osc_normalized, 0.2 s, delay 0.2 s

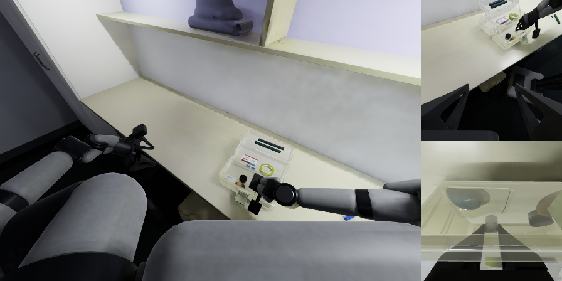R 419 -170 41, 44 -28 -85, 53 85 0, 25. L 462 292 200, 22 -71 -67, -94 -33 4, 90. Base. Camera 62 58 683, 71 1 -71, 1 -100 0

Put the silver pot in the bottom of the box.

[0.000, 0.000, -0.014, 0.000, 0.000, 0.000, 0.15, 0.000, 0.000, 0.000, 0.000, 0.000, 0.000, -0.99, 0.000, 0.000, 0.000]
